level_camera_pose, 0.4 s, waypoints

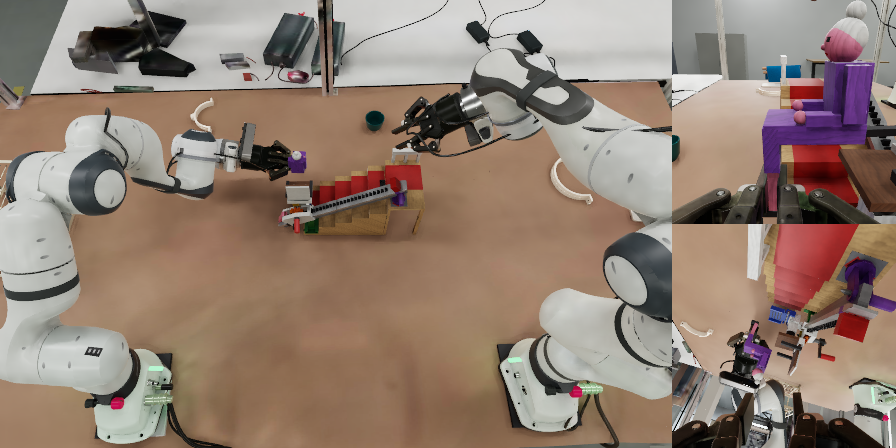R 146 854 652, -78 63 -2, 22 24 -95, 36. L -116 1070 727, 98 19 -5, -5 -3 -100, 10. Camera 1206, -1 90 44, 100 1 0
R537714413422563498522524405036 L471767432598519495495497400010

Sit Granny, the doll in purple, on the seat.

R552715412436577500538531413036 L472773428598517499499498400000
